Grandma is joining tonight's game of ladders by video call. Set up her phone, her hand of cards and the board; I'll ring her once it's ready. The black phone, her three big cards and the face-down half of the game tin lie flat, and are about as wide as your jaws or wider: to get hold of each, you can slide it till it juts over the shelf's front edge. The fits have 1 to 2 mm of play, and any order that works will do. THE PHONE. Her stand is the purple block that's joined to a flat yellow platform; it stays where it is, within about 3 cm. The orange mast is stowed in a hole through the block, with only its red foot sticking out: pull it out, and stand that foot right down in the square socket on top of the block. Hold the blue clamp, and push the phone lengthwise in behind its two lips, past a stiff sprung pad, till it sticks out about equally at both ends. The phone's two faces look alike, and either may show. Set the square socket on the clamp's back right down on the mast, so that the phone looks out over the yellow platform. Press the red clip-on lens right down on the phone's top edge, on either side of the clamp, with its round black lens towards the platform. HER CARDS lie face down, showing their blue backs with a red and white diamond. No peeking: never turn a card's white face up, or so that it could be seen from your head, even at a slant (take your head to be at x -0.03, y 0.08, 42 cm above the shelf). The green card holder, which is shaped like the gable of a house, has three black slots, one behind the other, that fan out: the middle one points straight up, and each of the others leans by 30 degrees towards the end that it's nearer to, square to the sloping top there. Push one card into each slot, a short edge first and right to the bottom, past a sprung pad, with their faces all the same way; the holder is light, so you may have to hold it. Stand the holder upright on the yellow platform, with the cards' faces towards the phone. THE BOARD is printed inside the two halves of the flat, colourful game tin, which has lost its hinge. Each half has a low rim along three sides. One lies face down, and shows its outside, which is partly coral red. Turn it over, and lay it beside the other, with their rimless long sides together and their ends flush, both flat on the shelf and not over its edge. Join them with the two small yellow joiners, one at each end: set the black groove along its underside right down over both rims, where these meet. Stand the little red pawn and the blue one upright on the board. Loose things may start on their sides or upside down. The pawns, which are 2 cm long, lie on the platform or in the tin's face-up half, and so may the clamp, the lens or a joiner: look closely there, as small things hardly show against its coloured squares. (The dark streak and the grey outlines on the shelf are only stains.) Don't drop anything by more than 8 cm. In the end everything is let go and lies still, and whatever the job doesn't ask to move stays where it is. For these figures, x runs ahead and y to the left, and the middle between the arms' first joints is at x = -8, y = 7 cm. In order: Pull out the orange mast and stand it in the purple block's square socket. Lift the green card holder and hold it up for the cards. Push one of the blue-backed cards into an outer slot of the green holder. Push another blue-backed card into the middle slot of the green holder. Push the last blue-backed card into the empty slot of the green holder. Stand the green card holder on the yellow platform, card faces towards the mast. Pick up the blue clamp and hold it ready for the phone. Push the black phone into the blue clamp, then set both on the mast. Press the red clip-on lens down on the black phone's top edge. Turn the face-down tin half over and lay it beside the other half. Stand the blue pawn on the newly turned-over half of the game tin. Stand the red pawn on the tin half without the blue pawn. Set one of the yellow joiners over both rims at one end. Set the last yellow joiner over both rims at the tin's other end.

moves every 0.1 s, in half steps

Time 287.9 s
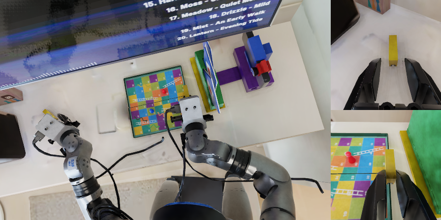C578 R495703293482549585598500520012e545680238 L395707279432550554563501578032e439689214

L486506513
L489504511
L489504509
L489502511
